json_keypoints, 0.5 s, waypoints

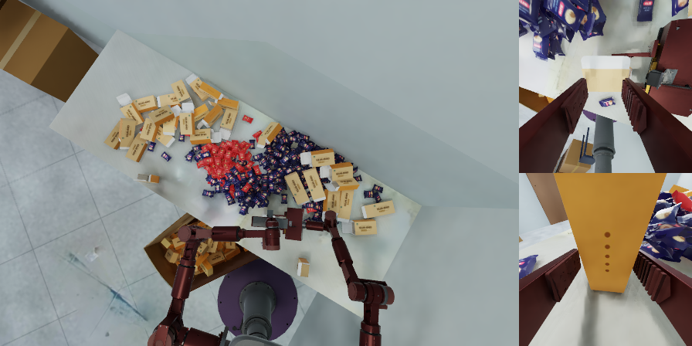R 499 88 39, -21 93 -31, 98 21 -2, 56. L 500 117 159, -5 0 -100, 22 -97 -1, 36. Camera 585 188 1441, 10 3 -99, 29 -96 0
{"right": {"points": [524.0, -23.2, 76.8, 462.2, 80.1, 40.1, 536.4, 96.1, 38.5]}, "left": {"points": [506.1, 117.5, 278.8, 506.6, 89.8, 158.8, 494.2, 144.0, 159.1]}}

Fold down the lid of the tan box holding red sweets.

{"right": {"points": [528.3, -38.8, 85.7, 466.1, 64.6, 49.6, 540.5, 80.7, 48.1]}, "left": {"points": [507.1, 117.0, 291.4, 507.1, 89.6, 171.5, 495.0, 142.9, 171.7]}}
